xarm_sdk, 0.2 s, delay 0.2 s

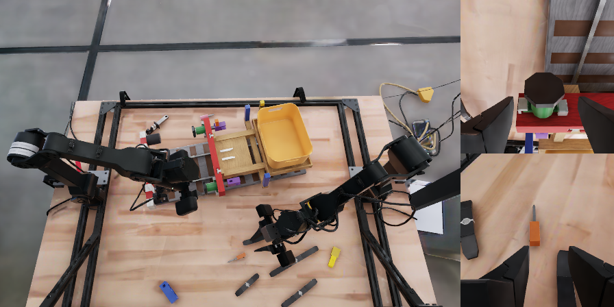R -166 -76 53, -29 75 -60, 93 36 0, 29. L -3 97 126, 11 -49 -87, 98 21 0, 50. Camera -315 -10 1017, 43 1 -90, -1 -100 -1
right.set_servo_cartesian([-166.1, -75.7, 52.9, -179.8, -53.3, 110.9])
right.set_gripper_position(309)
left.set_servo_cartesian([-3.3, 97.0, 126.2, 179.9, 30.1, 102.2])
left.set_gripper_position(530)

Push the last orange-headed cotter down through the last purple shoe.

right.set_servo_cartesian([-173.2, -78.1, 41.1, -179.6, -54.5, 111.3])
right.set_gripper_position(318)
left.set_gripper_position(528)
